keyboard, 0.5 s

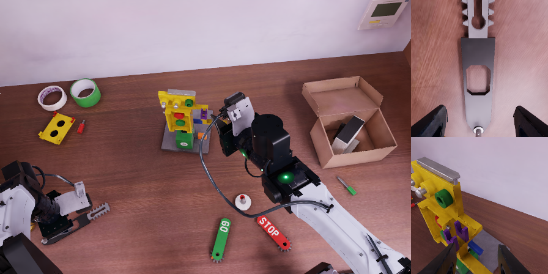R 22 634 391, -55 28 79, 82 0 57, 34. L -400 852 196, 0 100 0, 53 -1 -85, 53. Camera 919, -2 88 47, 100 2 0

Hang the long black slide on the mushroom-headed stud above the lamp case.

R> d3 w1 e1 x1 L> x1
